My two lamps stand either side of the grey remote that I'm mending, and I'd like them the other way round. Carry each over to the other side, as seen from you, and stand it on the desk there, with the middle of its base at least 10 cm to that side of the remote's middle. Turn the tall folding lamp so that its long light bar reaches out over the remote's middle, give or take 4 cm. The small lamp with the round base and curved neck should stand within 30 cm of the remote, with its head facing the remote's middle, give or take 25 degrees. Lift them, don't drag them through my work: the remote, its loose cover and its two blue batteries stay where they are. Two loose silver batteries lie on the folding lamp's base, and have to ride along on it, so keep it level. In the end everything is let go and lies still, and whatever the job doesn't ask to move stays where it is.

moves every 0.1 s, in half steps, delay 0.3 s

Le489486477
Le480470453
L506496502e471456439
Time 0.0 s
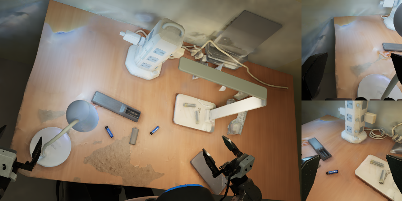C564 R613667272451528582587508549082e611676203 L485675270528532591596494472082e497681204

L508488506506504498500e469450445
L506488506508502498500e470446451
L502488506508502498500e472440457
L500490504e468430460
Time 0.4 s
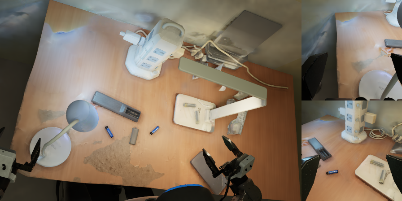C564 R613667272451528582587508549082e611676203 L484676269527535590596494474082e494677197

L498492502e466420464
L498496502502496496500e468414470
L496498502500494496500e467408480
L494500500500494494500e469406489
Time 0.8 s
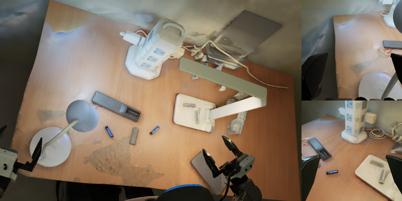C564 R613667272451528582587508549082e611676203 L485675270529533590596496471082e489667190

L494498500500496496500
L492500500502494496500
L494504500
L496508498
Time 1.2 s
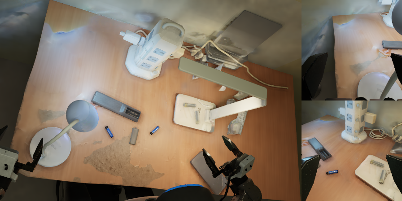C564 R613667272451528582587508549082e611676203 L485675270529533590596496471082e485655186

L498506496
L498504498
hold
hold
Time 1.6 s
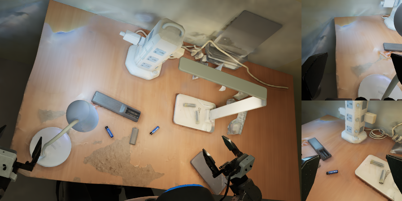C564 R613667272451528582587508549082e611676203 L485675270527532591596495473082e484652186

hold
hold
hold
hold
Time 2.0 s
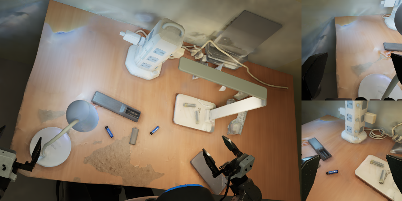C564 R613667272451528582587508549082e611676203 L485675270527532591596494473082e484651186

R502494508506500494500 L500504490500500500494
R503490514509502488500 L501508482502498502494
R506478534522504469491 L502520462504494504482
R508468548532504456491e511500513 L505530448508490506485
R511456564541506440485e515500525 L517542437512488505478
R512450572545508430489 L525552435514488507486
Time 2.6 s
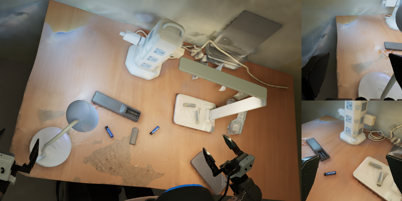C564 R613665274453527584587500549078e612677205 L484677267524531592597494476070e487652183

R514446573544514424486 L541562446514490507488
R515448567540518420491 L552568457514490509494
R515448553534522418489 L559564471514494507495
R514448543532526418493 L559560477512496505500
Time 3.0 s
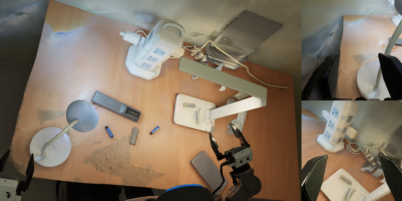C564 R616657287467520592581455539060e614677209 L485685256513523596599498487047e499659176

R514448533528530417491 L549544486508500504500
R513446527526532415494 L538532490506500504500
R513450521518532421492 L526516497
R511452519514530427494 L518508499
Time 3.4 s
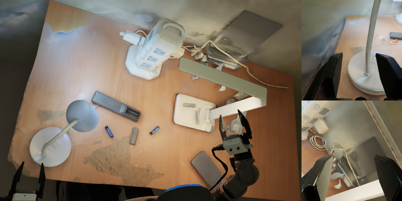C564 R620650295486514598558421519049e616677214 L492694252506516598600502494043e509665174

R509464514509524447495 L514502501
R508474510506518464500 L514500501
R504484504503510482500 L514502501
R502488502504506490500 L514502501
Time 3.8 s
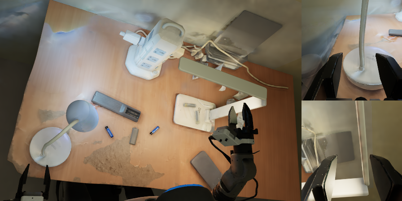C564 R624642300510505599514401503039e619674217 L494697251505514599600504495043e513668175

R502492500 L510500502
R502492500 L506498502
R500492500 L504498502
R500492500
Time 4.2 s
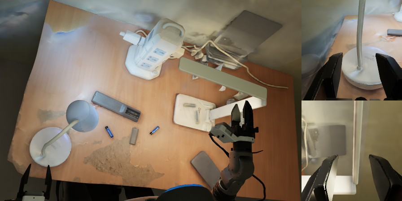C564 R625641300514503599507400502038e621674218 L495697251506514599600503494043e513668175

R500494500
R500496500
hold
hold
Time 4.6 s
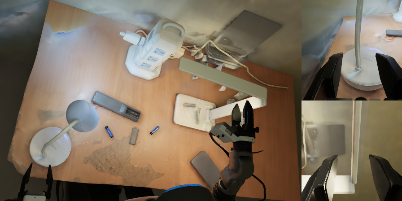C564 R625641300515502599506400502038e621674219 L496697251506514599600503493043e513668175

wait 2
R501498512500504500500 L500502510500496500500
R501498522500510500500 L501502520500492500500
R502500546498520502500 L500502542500486500500
R503504562496530502500 L501504558500480500500
R503506558496528500500 L503504552498482500500
R504512544494524498500 L504504538498486500500
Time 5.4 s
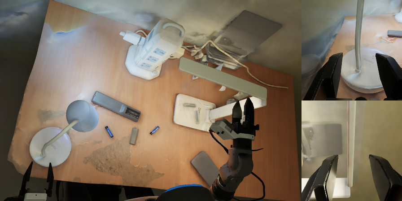C564 R624639303518500598506400499038e620674223 L496697253503514599600503496043e514669175

R505514522494514500500 L503504520498494500500
R502508510496506500500 L502500510
R500508502498502502462 L502498504500500500460
R500504502498500500462 L502498504502500500460
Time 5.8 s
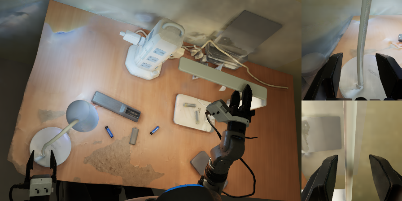C564 R625638312532501595506400499038e618673234 L496698261493515599600503506043e515673178

R500502502500500500476 L502498504502500500472
R500498502502500500491 L500498502502500500492
R500498500502500500491 L500498502502500500492
R500498500502500500491 L500498502502500500492
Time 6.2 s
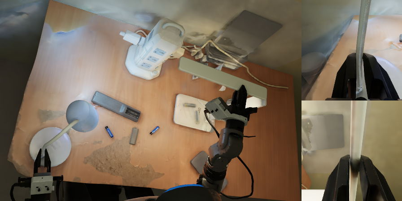C564 R626640312533503594506400501010e617673235 L496698262493515599600503507009e516674179

R498492500 L500492502
R500486500 L500486502
R500470500 L500468502
R500454500 L502450500
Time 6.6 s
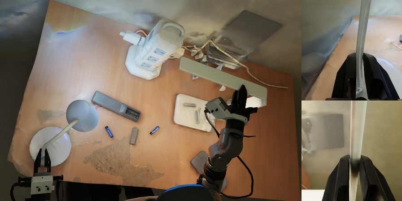C564 R626640312533503594507400500010e618673236 L496698262493515599600503507009e516673179

R502438498 L500434502
R502430496508500498491 L498424506508500502492
R502444496508500498491 L498438506508502502492
R502460496 L500452504506500500492
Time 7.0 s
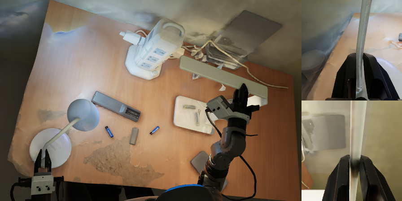C564 R625638313533506594508400504010e618671238 L497696261493519598600503507009e515672177

R502474496 L500468502506500500492
R502474496506502498491 L500476502506500500492
R502476496508502498491 L498480502508500500492
R502476496508502498491 L500482502508500500492
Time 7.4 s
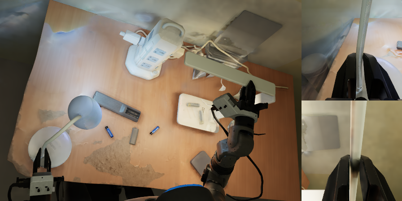C564 R625632313532506594508400504010e620667242 L496688262493518598600503507009e513669175

R502478498508502496491 L500482502508500502492
R502478498508502496491 L500482502508500502492
R502482498508502496491 L500484502506500502492
R500488498506500498491 L500488502
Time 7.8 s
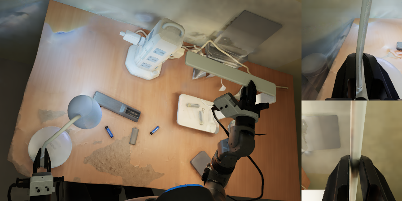C564 R625631313533507594508400504010e620667243 L496688262493518598600503507009e513669175

R500494498 L500492502
hold
hold
hold
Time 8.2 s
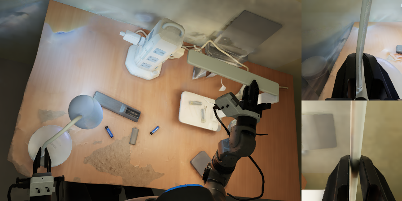C564 R626629313534503594507400501010e620666243 L496686262493515599600503507009e513669175

hold
hold
hold
hold
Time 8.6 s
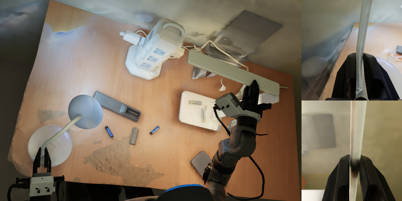C564 R626628312533503594507400500010e620666243 L496686262492515599600503507009e513669175

R494500500500496500491 L498502498500504500492
R486500499500492500491 L494502496500508500492
R468502496500482500491 L488502491500516500492
R456502492498474500491 L479504487498520498492
R435502491498462500491 L471504481498528498492
R423502488498454500491 L463502478500534498492
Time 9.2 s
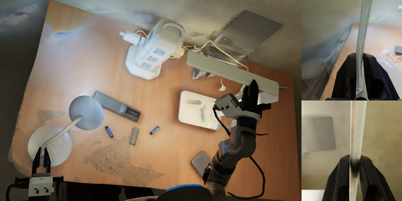C564 R624628312530502595507400500010e620667243 L496685262496514599600504503009e511668175

R413502486500448500491 L457504474500536500492
R411502484500446502491 L455500476500536500492
R411504484500446502491 L459500478500530500492
R413504484498446502491 L461502480500524498492
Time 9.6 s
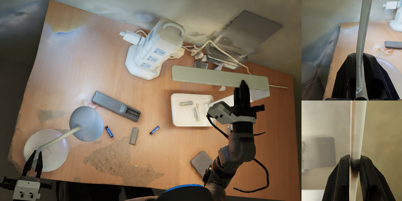C564 R610628310505503600505400502010e621667241 L492686258519515597598503480009e503666177

R415506484496446502491 L467502486500514498492
R415504484496444504491 L473500489500508498492
R415504486498446504491 L480500493
R413502486498446504491 L484500495
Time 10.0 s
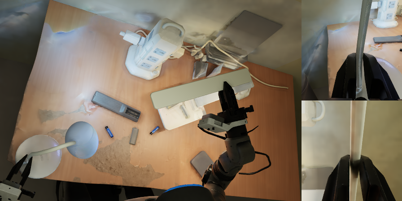C564 R593628307473502596504400503010e621668241 L488685256537514592592503462009e497665180

R405504489496448504491 L486500499
R401506491496450504491 L486500499
R396508493496454504491 L486500499
R392508495496456502491 L486500499
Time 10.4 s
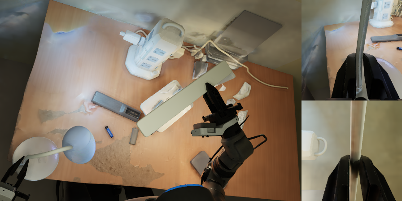C564 R579627304449502586502400504010e619667243 L487685255540514591591503460009e496665181

R386508496494456502491 L490500500
R384508498494458502491 L494500500
R386508498494458502491
R388508498496460500491
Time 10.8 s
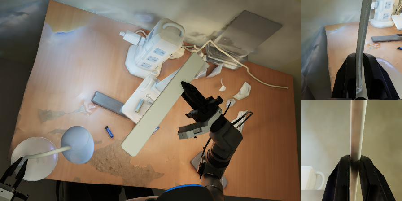C564 R558627301426502567501400504010e614665250 L486685254539514591592503460009e496665181

R390508493496458500491
R389508489496458500491
R393506481496456502491
R395506475496454502491
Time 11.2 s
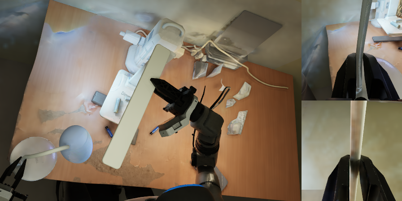C564 R541628300413502550500400505010e607663257 L486685255538514591592502461009e496665181

R398506469496452502491
R400506463496450502491
R408504460496452502491
R414508464496454502491
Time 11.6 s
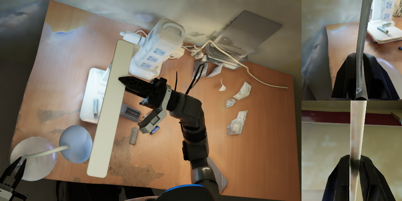C564 R523629296404503528498400505010e597659263 L485685255538514591592502461009e496665181

R430512469496462502491
R445516473496468504491
R465524478496480504491
R477526483496486502491
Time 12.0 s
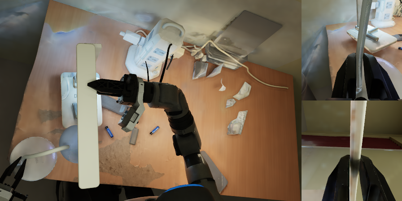C564 R506632290400504500496400505010e587652267 L485685255538514591592502461009e496665181

R485520485498492504491
R489514487498492506491
R489506485498494506491
R489504485498494504491
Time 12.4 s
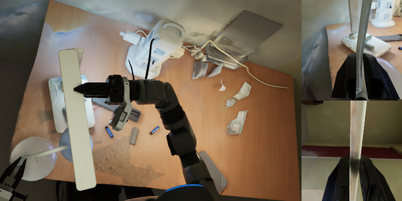C564 R503638289400505494494400506010e582650267 L485685255538514591592502461009e496665181

R489502487
R489502487
R489502487496494498491
R489502487496496498491
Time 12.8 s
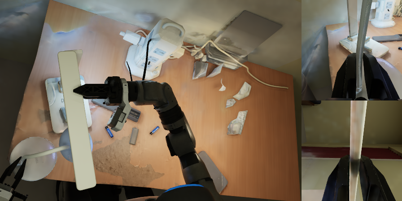C564 R503639288400502493498400505010e582651267 L485685255538514591592502461009e496665181

R489502487496496498491
R491502488
R496502494
R498502496
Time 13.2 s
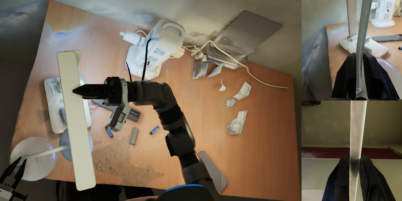C564 R502639287400502492497400505010e582651267 L485685255538514591592502461009e496665181

hold
hold
hold
hold
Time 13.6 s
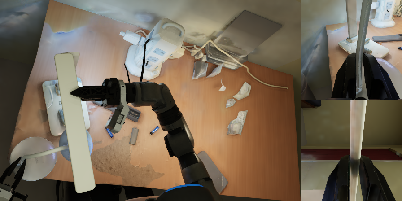C564 R502639287400502491497400506010e581651267 L485685255538514591592502461009e496665181

hold
R500500500500500500529
R500500500500500500529
R500500502500500500521
R500502504
R500502504
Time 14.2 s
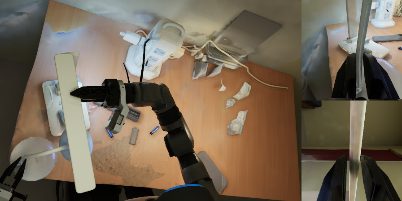C564 R502639286400502491497400506025e581651267 L485685255538514591592502461009e496665181

hold
hold
R512502503
R524502505
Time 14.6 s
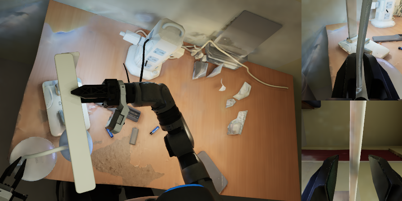C564 R502639286400502491498400506037e581651267 L485685255538514591592502461009e496665181

R554508503490500498500 L510500506500506500492
R580514502480498499500 L521500511500510500492
R606526497456496496500 L549500526500526500492
R618538488440494493500 L574502536500538500492
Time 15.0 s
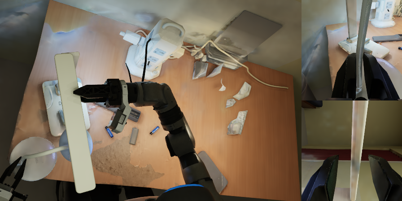C564 R504641287400504491496400506037e584652266 L485685255539514591592502461009e495665182

R627554480421494490500 L599502549500550502492
R625556470413492490500 L611506551498554500492
R623558470407492489500 L621506550498558500492
R623562472407492487500 L622508546496560500492
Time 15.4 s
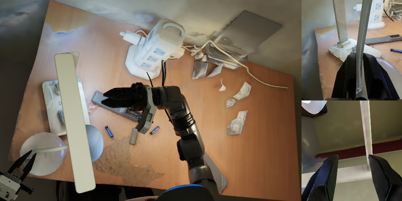C564 R523648287401506490491406533037e597660262 L493685259551513585585503448009e492666186

R601564473409494482505 L626508538496562500492
R581562476413494480505 L626510532496564500492
R547556478423496476500 L629512524494564502492
R525556479431498473500 L627514522494564502492
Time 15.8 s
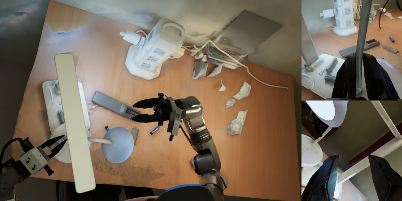C564 R546660282402509484482439577038e613665252 L512684269577513563563503422009e487670198

R507544482451500476500 L619514518494560502492
R501534486465500484500 L609516515494556502492
R502520494482502491500 L578516508494542504492
R506512498490502494500e510486500 L556512503496530504492
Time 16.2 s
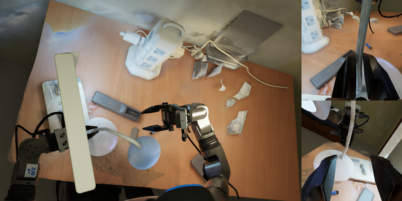C564 R554669278404515477474480595041e619664248 L533684275595512530530503405009e488675216

R506506500e510486500 L530508501498516504492
R506502500 L518500501502508502492
R504502502 L510496502504504502492
R506502502 L510492504504504500492
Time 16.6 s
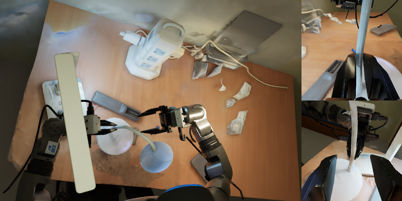C564 R553672277405518475473492596041e620663247 L545686277599513508508500400009e493677229

R506502502 L510492502504504500492
R504500502 L510492502
L506494502
L504496502
